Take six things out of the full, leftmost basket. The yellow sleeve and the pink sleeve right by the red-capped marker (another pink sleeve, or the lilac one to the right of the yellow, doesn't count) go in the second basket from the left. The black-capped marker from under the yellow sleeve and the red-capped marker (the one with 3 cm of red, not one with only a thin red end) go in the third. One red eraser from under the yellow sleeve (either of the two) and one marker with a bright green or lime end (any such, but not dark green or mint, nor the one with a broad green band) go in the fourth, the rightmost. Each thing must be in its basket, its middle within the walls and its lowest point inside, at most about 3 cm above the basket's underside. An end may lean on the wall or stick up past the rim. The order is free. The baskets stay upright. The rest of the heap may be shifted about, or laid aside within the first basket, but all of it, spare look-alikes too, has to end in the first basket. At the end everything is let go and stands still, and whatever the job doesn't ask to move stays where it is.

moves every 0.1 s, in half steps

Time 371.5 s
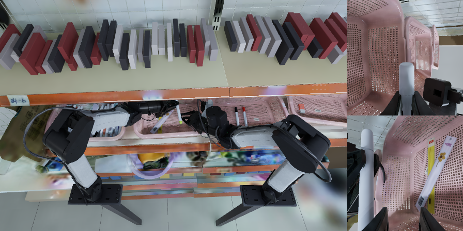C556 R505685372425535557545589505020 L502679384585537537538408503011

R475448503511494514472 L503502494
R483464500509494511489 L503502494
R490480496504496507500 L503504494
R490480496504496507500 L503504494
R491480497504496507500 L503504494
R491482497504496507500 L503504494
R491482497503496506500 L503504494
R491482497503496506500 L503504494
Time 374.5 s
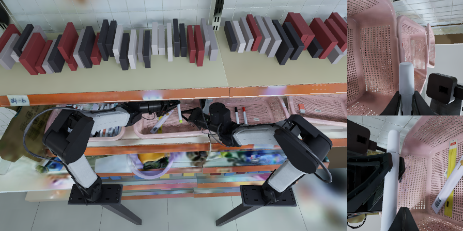C556 R505679372419527553538592512000 L504676383587533536536407501011

R554484511499510496500 L493520499496498504490
R550488509499510496500 L492522500494498506490
R537496505497510494540 L490522499494498506490
R538548509484514482540 L493500507
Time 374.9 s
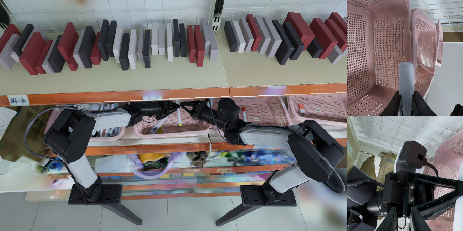C556 R506663371415511552527593524013 L503682381585539534540409506011

R541596515473518471532 L496482513507498496490
R544614515470518468508 L499476513508498494490
R544614515470518468500 L500476511508498494490
R544614515468520466500 L502476510508498494490
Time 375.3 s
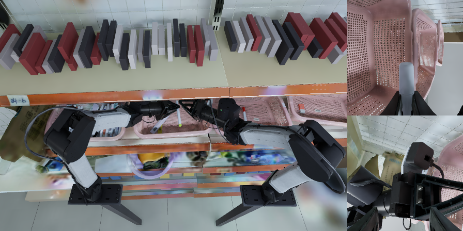C556 R505661371415509551525593526046 L503682381585539534540409505011

R544614518470520468500 L502478510507498493490
R541614512470518468500 L502482507504498496490
R537606508471516469500 L499488504
R528594502473512473500 L499494501
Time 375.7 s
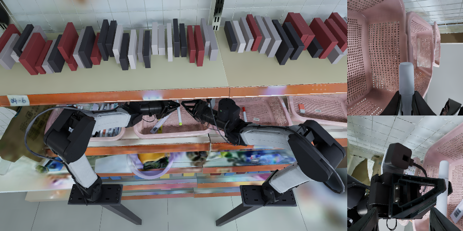C556 R508667373418516555532593519046 L503680382586537535539408503011

R516570498479506479500 L499494501
R510554496483502483500 L500494500
R506542494487500487500 L500494500
R503532494490500490500 L500494500
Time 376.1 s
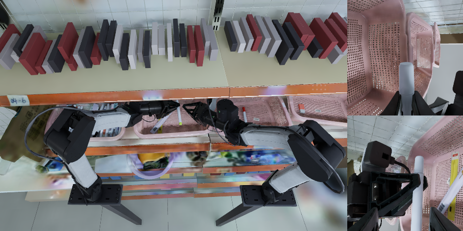C556 R510673373421525556538592513046 L503680382586537536539408503011

R501522496491498494500 L500494500
R500512497 L500494500
R499506499 L500494500
hold
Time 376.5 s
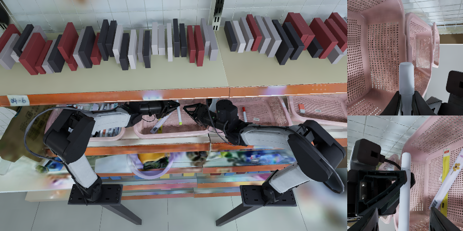C556 R511675373422528556540591510046 L503680382586537536538408503011

R496498499
R496496499
R497494500
R497494500
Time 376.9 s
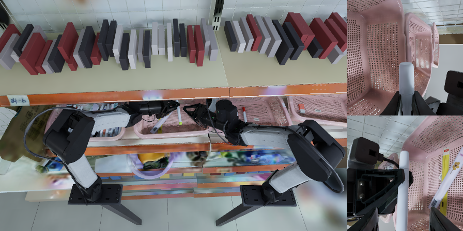C556 R510676373422529555540591510046 L503679382586537536538408503011

R499494501
R499494501
R499494501
R499494501
R487498499
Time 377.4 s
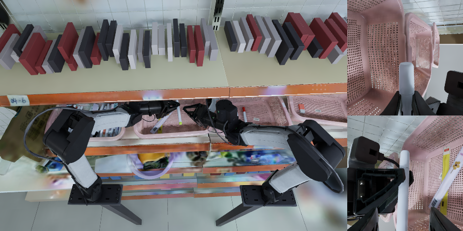C556 R510676372421529555540591510046 L503680382586537536538408504011

R476504496
R479502499
R475498497
R476490499504504504500
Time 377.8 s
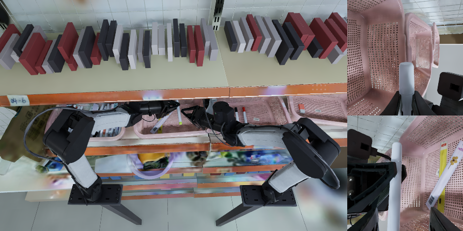C556 R508679372421530554541591509046 L503679382586537536538408504011

R473488499506504506500
R479488502504504504500
R482488504504504504500
R482486504504504504500
